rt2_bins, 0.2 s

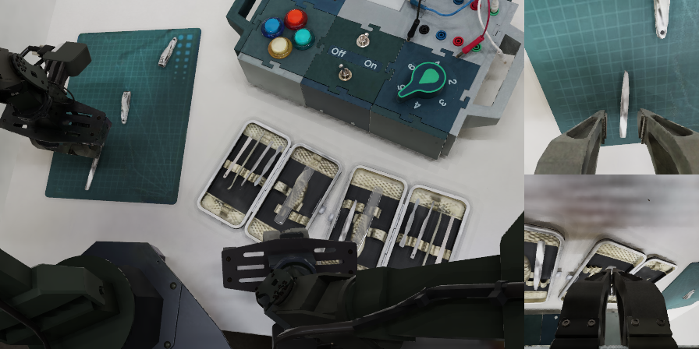R 109 103 46, 43 24 -87, -11 97 21, 0. L 238 411 36, -10 2 -99, -18 -98 0, 25. Camera -4 -1 712, 28 19 -94, 5 -98 -18

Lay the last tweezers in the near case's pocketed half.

0 128 128 128 128 128 128 255 126 128 125 128 128 128 162
